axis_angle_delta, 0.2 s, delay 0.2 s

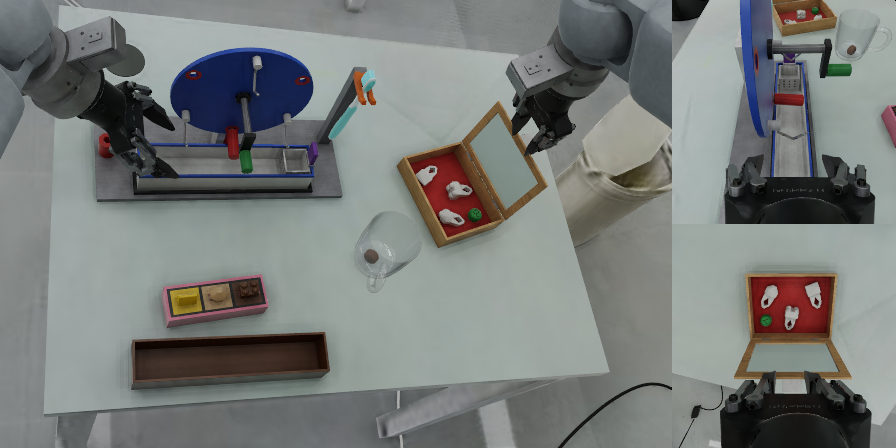R 628 -387 158, 7 -26 -96, 96 29 -1, 34. L 638 97 72, 3 -65 -76, -100 -4 -1, 72. Camera 161 195 880, 40 -33 -86, -13 -94 31

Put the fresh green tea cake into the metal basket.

right position: -4.2 1.6 -5.3; rotation: 0.12 -0.03 -0.99 18.1; gripper: 3.2
left position: 0.0 0.0 0.0; rotation: 0.07 0.44 0.90 0.1; gripper: 7.2
